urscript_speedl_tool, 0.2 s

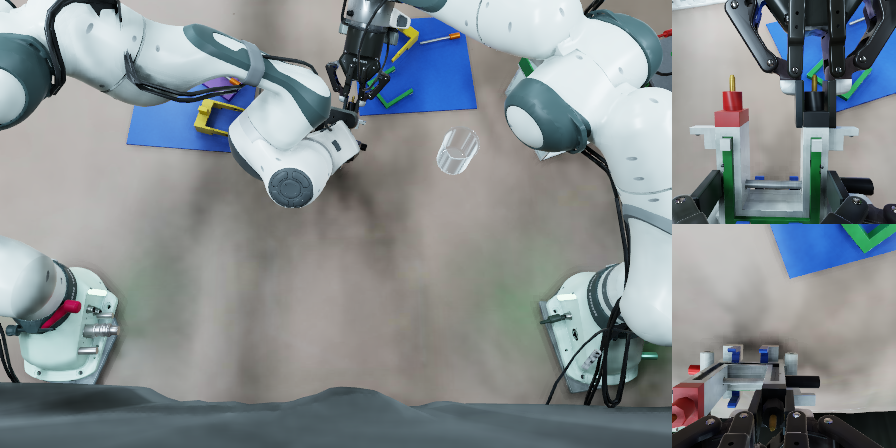R 38 1039 564, -18 66 -73, 97 -1 -25, 21. L -9 1064 521, 16 76 63, 96 1 -27, 88. Camera 1146, 1 96 29, 100 -1 0

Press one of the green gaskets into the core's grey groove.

speedl(in_tool([0.000, 0.000, 0.000, 0.00, 0.00, 0.00]), a=5) # right
rq_move(255) # right
speedl(in_tool([0.008, 0.003, -0.026, -0.01, 0.00, 0.00]), a=5) # left
rq_move(0) # left
